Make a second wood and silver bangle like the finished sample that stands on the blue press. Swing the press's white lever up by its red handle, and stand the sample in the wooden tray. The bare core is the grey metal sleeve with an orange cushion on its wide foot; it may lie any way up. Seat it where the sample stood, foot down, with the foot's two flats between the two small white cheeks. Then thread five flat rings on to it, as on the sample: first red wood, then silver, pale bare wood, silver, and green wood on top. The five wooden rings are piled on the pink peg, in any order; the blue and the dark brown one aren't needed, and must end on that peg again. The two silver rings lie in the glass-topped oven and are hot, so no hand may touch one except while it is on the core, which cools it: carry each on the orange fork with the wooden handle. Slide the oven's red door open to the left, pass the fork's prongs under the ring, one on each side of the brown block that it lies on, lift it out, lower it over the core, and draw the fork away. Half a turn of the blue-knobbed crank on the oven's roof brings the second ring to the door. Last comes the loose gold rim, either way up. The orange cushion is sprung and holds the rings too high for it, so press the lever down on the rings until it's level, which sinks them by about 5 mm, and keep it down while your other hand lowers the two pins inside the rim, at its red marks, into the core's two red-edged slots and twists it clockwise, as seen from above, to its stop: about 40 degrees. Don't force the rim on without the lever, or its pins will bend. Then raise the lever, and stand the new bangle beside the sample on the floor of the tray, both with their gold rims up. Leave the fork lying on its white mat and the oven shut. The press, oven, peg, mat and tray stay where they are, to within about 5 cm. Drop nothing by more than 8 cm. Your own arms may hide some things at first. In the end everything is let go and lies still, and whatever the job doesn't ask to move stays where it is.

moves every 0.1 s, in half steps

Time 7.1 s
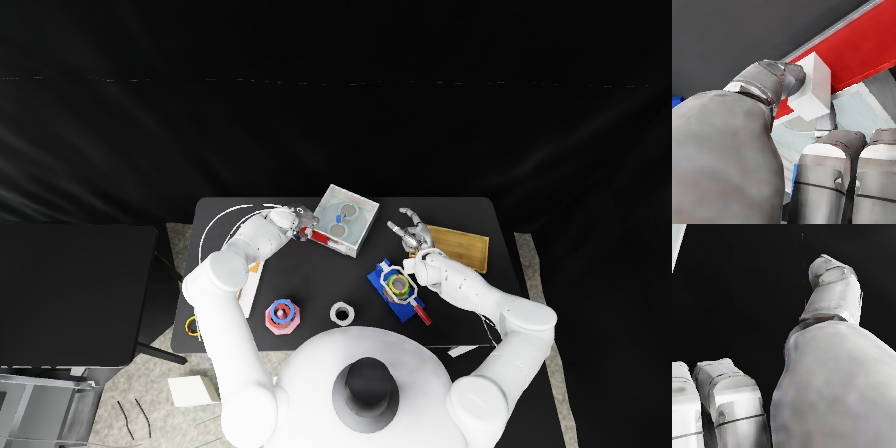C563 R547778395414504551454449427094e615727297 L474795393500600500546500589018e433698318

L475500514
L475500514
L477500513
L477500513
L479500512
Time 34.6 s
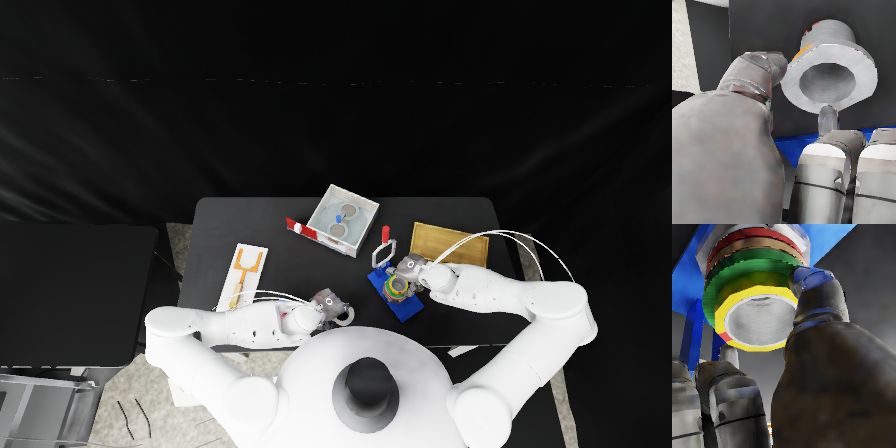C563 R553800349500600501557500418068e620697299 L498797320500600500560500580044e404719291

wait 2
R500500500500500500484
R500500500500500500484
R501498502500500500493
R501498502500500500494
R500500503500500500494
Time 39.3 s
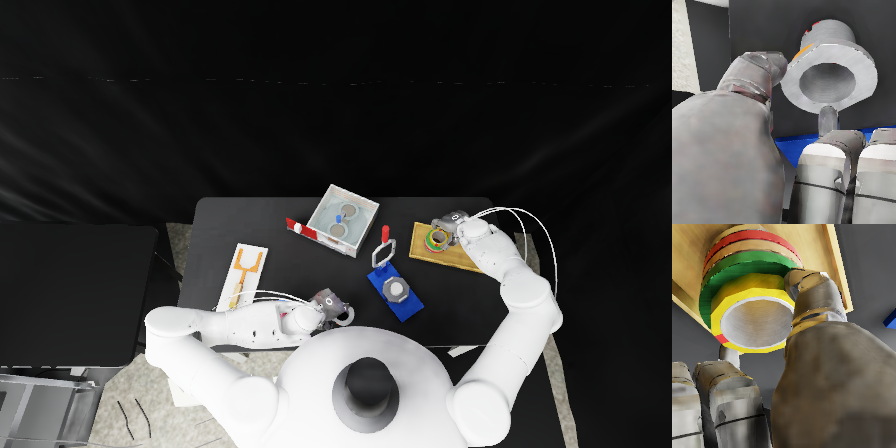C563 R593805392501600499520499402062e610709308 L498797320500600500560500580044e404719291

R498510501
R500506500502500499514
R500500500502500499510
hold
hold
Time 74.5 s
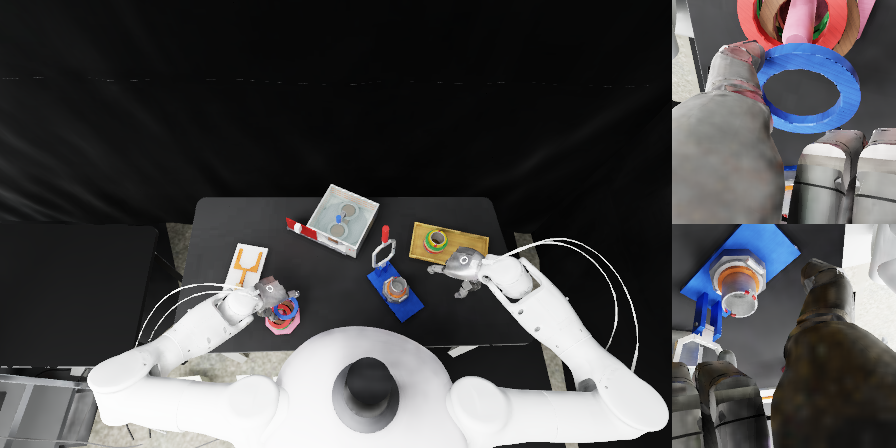C563 R581763338500600501566501425083e638701255 L458798329503600500561498579076e391708266

L598542515500498490500e526532586
L599546514498502494500e537526600
L584546510498504501500e547516603
L561542510501502507500e548504592
L537534509503502510500e544496572
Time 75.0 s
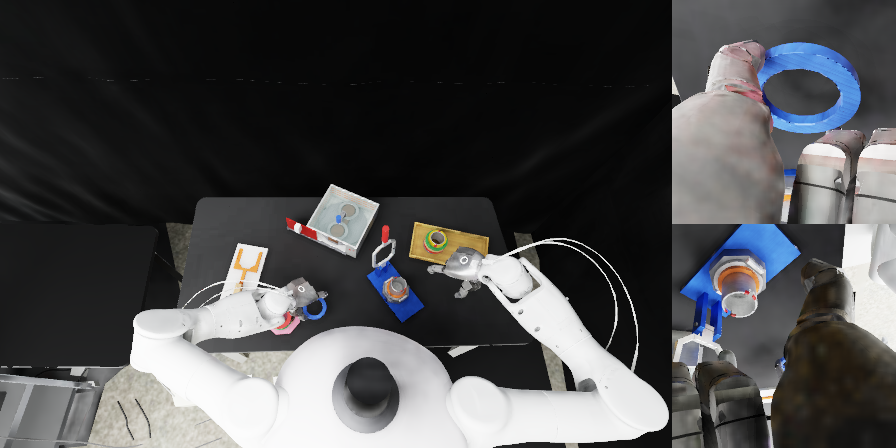C563 R581763338500600501566501425083e638701255 L478810332503600499561499579076e401713289

L519520505503502508500e529494543
L508506504e511496517
hold
hold
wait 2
L498508501
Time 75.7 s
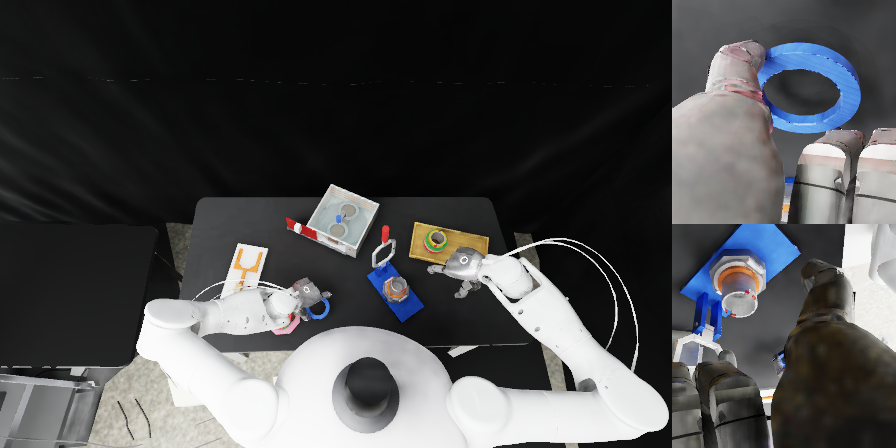C563 R581763338500600501566501425083e638701255 L480812333501600500561500579076e404712294

L498518501
L500522497
L500520497
L502516499
L502512499
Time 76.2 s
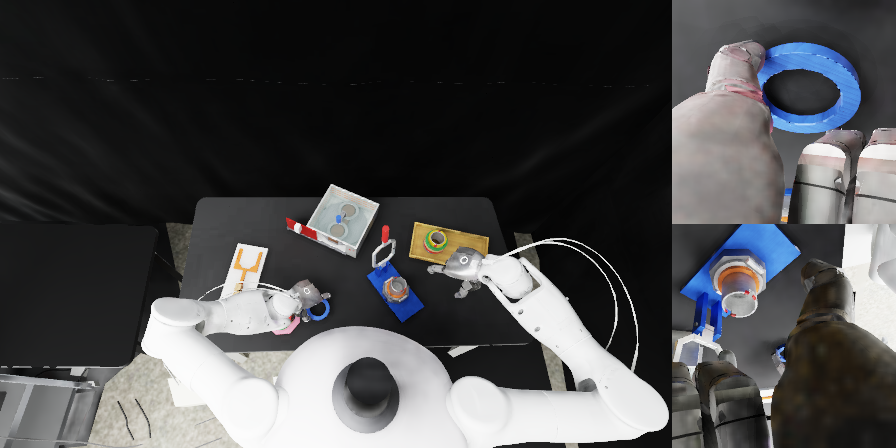C563 R581763338500600501566501425083e638701255 L480817333501600500561500579076e406715295

L500512500
L500508500498500501507
L500502497498502501507
hold
hold
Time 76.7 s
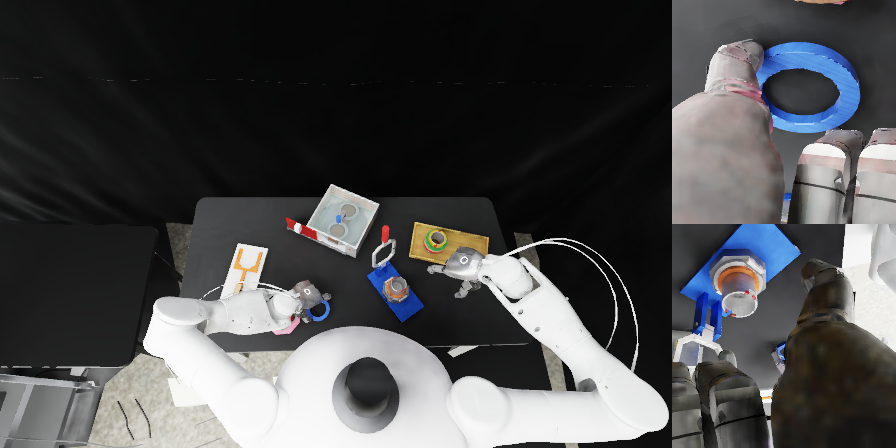C563 R581763338500600501566501425083e638701255 L480818333500600499562500579078e407715296

hold
hold
L500500500500500500508
L500500500500500500508
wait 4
L500488500
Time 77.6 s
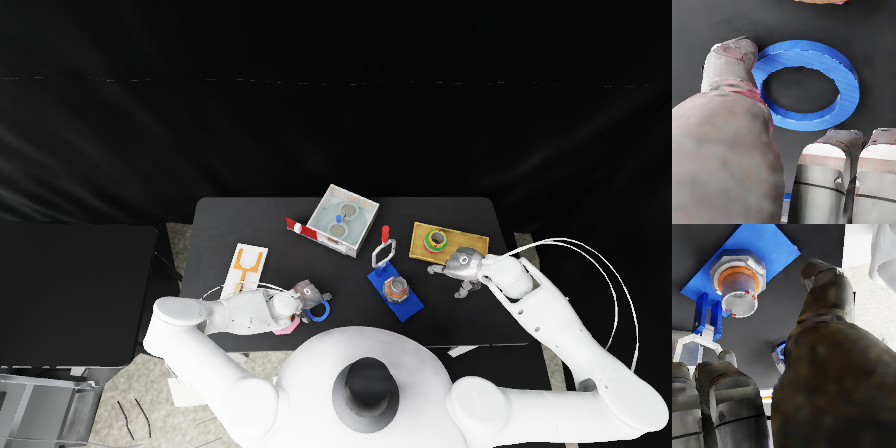C563 R581763338500600501566501425083e638701255 L480818332500600499562501579084e406715296

L500476500
L498472501
L498472501
L500472503
L501484502
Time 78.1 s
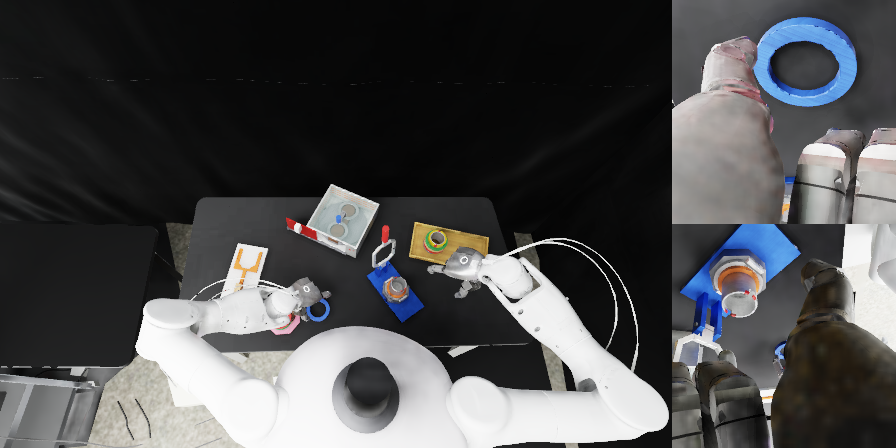C563 R581763338500600501566501425083e638701255 L480811332500600499562501578084e404712293

hold
hold
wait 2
L496498498500498497500e493502491
L489490493499498493500e480508468
L475482487499498488500e465512439
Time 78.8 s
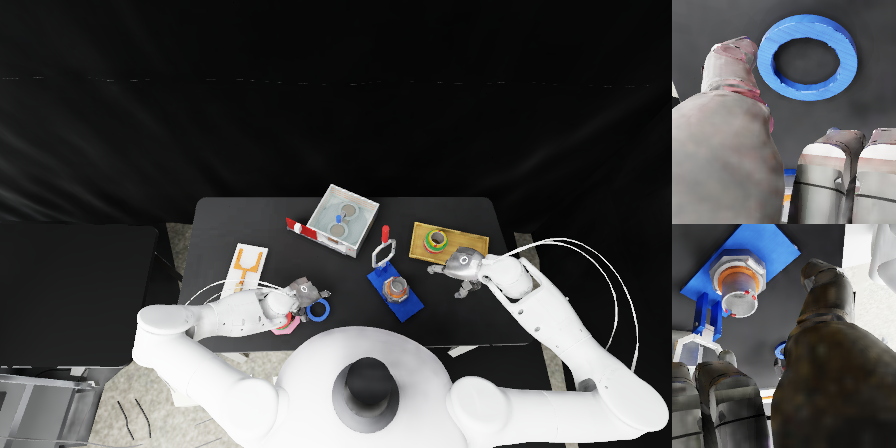C563 R581763338500600501566501425083e638701255 L478809332504600499561498579084e401712288

L449478484499496488500e455508413
L423474479499496493500e453496397
L399472475502496499500e458480391
L385470470502498506500e467464396
L387472466500502513500e478456413
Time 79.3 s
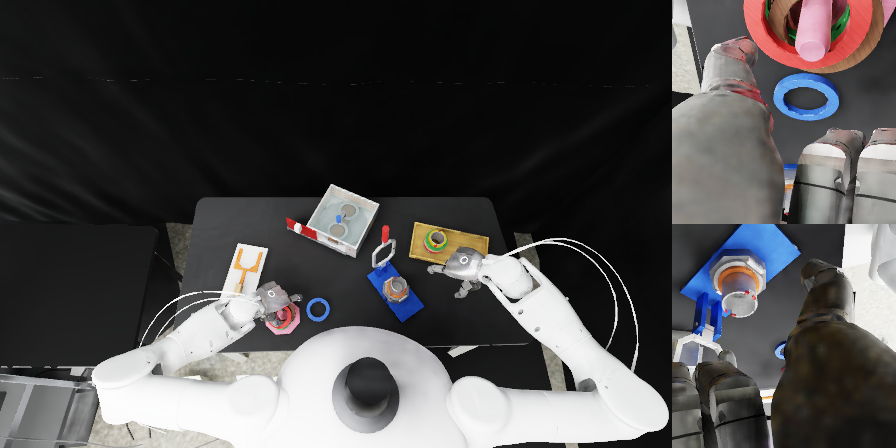C563 R581763338500600501566501425083e638701255 L455800326506600500560496580084e391708263

L407478471501504514500e488458436
L442486481500504510500e495472464
L479494493e499490486
hold
hold
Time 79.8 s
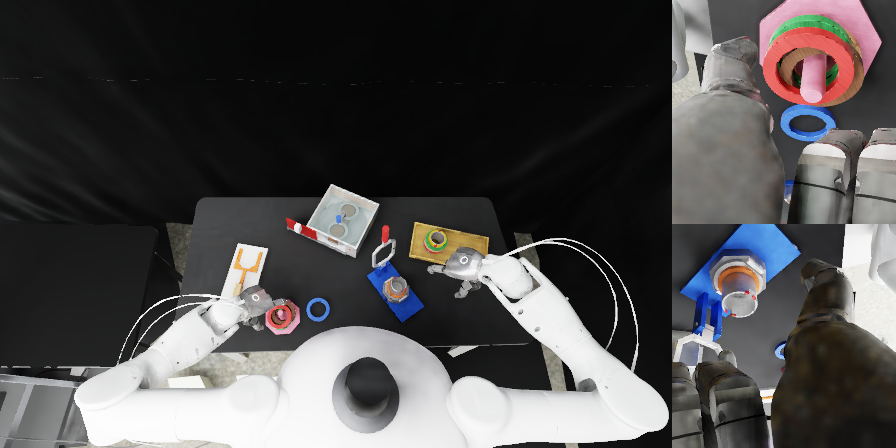C563 R581763338500600501566501425083e638701255 L444798323500600501562500579084e389703256

hold
hold
L506510501
L511520504
L515524506
L515524506
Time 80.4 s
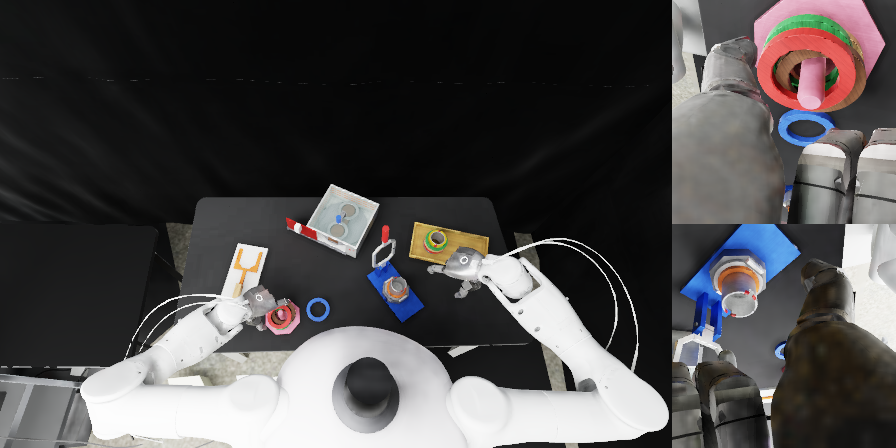C563 R581763338500600501566501425083e638701255 L446802324500600500562500579084e390706258

L512524506
L508514504
L506516501
L504524502
L504524502
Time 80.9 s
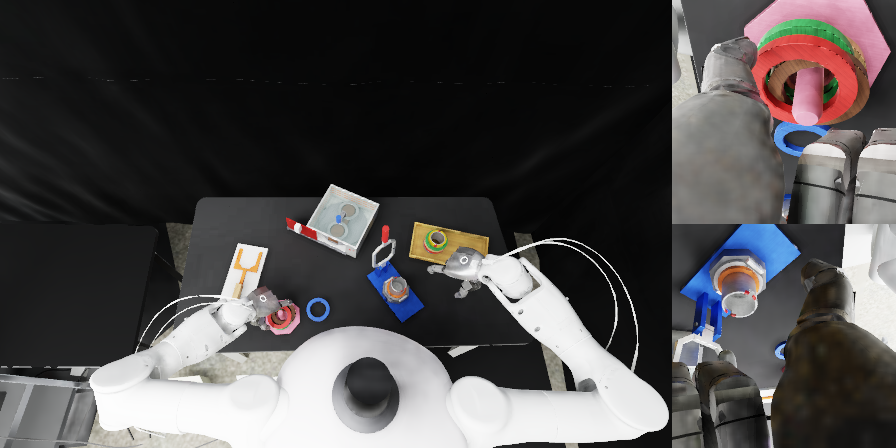C563 R581763338500600501566501425083e638701255 L448807324500600500562500579084e390709262

L503516500
L502512499
L500506500500500500493
L501502502500500500493
hold
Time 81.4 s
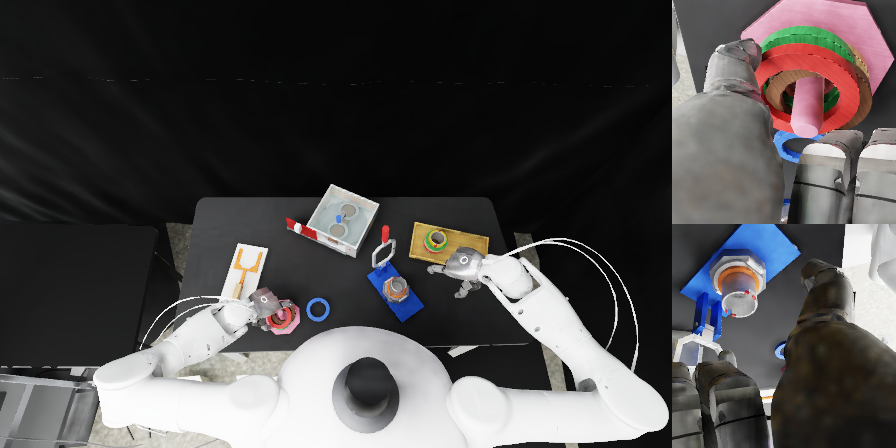C563 R581763338500600501566501425083e638701255 L448810324500600500562500578080e391710263

hold
hold
hold
L500500500500500500492
L500500500500500500492
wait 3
L500488500
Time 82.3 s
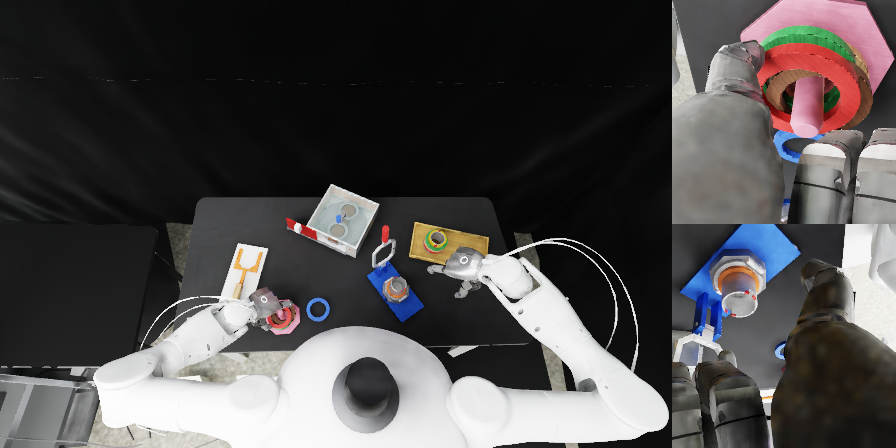C563 R581763338500600501566501425083e638701255 L448809324500600500562500578077e391710262

L500476500
L498472501
L500474500
L500474500
L497474500
